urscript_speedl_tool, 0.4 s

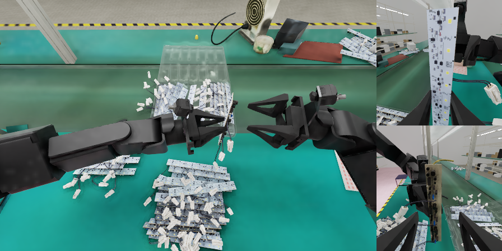R 139 309 200, -98 1 20, 20 1 98, 56. L 75 344 202, 99 -1 17, 17 0 -99, 24. Base. Camera 544, -1 87 50, 100 1 0

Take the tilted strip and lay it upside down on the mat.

speedl(in_tool([-0.004, -0.014, 0.069, 0.01, 0.01, 0.01]), a=5) # right
rq_move(111) # right
speedl(in_tool([0.000, 0.000, 0.000, 0.00, 0.00, 0.00]), a=5) # left
rq_move(205) # left
set_base([0.000, 0.000, 0.000])
